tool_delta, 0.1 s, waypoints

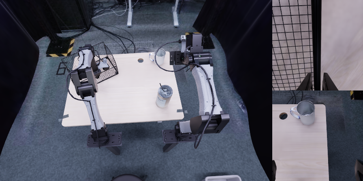R 224 622 555, -4 72 70, 100 0 6, 97. L -296 867 608, 0 100 -2, 51 -2 -86, 15. Camera 949, -2 87 49, 100 2 0

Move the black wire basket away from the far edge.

R499500500500500500501 L500495484500500500485
